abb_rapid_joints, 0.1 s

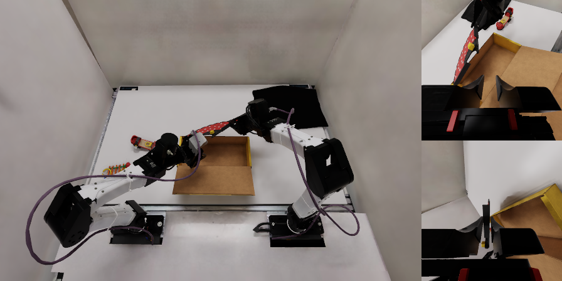R joints 24 93 60 -8 -4 86, 394 -77 154, 67 36 -65, -56 -33 -76, 15. L joints -41 63 32 8 10 12, 249 56 166, 57 -73 -38, -81 -57 -13, 31. Camera -209 2 946, 54 2 -84, 1 -100 -2
T_ROB_R: MoveAbsJ [24.3,92.9,60.0,-8.0,-3.5,86.2], vmax, fine, tool0;
T_ROB_R: g_MoveTo 15.0;
T_ROB_L: MoveAbsJ [-40.5,63.2,32.5,7.7,10.1,12.2], vmax, fine, tool0;
T_ROB_L: g_MoveTo 31.1;

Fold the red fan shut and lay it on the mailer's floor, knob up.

T_ROB_R: MoveAbsJ [25.8,91.1,52.5,14.0,2.7,85.3], vmax, fine, tool0;
T_ROB_R: g_MoveTo 0.0;
T_ROB_L: MoveAbsJ [-34.0,63.6,34.8,3.9,16.5,6.1], vmax, fine, tool0;
T_ROB_L: g_MoveTo 43.9;
